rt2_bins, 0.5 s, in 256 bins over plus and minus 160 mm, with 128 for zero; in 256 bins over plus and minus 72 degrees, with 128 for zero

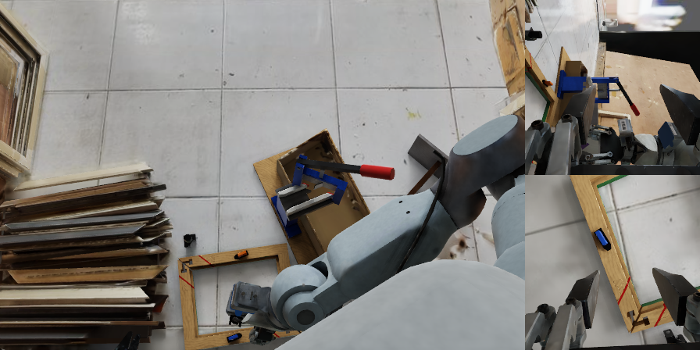R 210 -14 99, 11 23 -97, 78 -63 -6, 52. L 281 191 223, 62 -78 0, 0 0 100, 59. Camera 105 27 1190, 32 -18 -93, -50 -87 0

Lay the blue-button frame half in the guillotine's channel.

0 133 160 115 127 125 144 124 128 128 128 128 128 128 104
